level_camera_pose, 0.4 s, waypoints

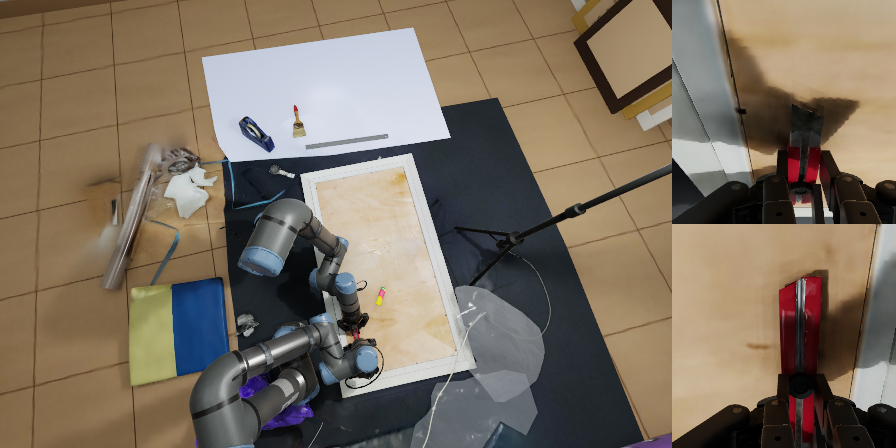R 93 1387 -108, -2 100 8, -97 0 -25, 19. L 82 1393 -63, 15 79 -60, 97 0 25, 24. Camera 1435, 0 96 28, 100 0 0
R523847223498600508403500475019 L520848234515579440597500525024

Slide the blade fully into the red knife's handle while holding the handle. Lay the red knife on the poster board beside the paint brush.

R524847218498600509403500475012 L520848234515579440597500525000
